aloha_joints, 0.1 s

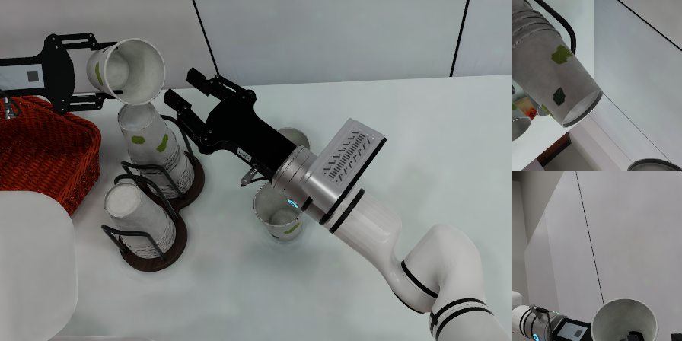R joints 8 112 -118 -61 -15 -60 48, 381 -16 301, 53 79 30, 85 -50 -18, 32. L joints -28 -75 115 72 40 54 -227, 421 89 292, 31 -89 -34, 75 1 66, 49. Camera 5 -195 806, 47 16 -87, 7 -99 -15
[-0.489, -1.304, 2.012, 1.255, 0.701, 0.940, -3.967, 0.80, 0.145, 1.955, -2.052, -1.071, -0.268, -1.051, 0.842, 0.52]

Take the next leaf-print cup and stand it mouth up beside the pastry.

[-0.496, -1.305, 2.012, 1.245, 0.699, 0.946, -3.966, 0.10, 0.235, 2.014, -2.010, -0.984, -0.232, -1.085, 0.840, 0.54]
